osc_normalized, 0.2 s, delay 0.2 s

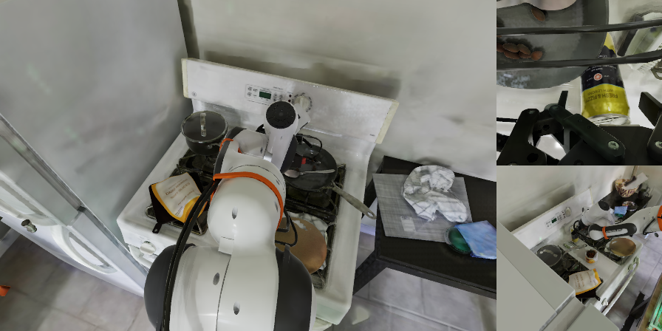R 816 78 123, 56 5 -82, -9 100 0, 87. Camera 152 -8 816, 59 18 -79, 29 -96 0

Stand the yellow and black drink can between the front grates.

[0.001, 0.002, 0.004, -0.005, 0.009, -0.001, 0.22]
